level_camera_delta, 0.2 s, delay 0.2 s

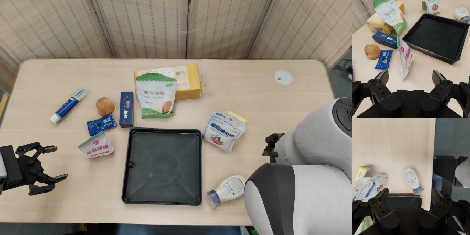R 231 583 101, 3 100 -2, 0 -2 -100, 85. L -352 703 151, 60 70 39, 47 8 -88, 85. Camera 877, 0 92 39, 100 0 0

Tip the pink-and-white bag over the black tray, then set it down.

L493534510505487479500
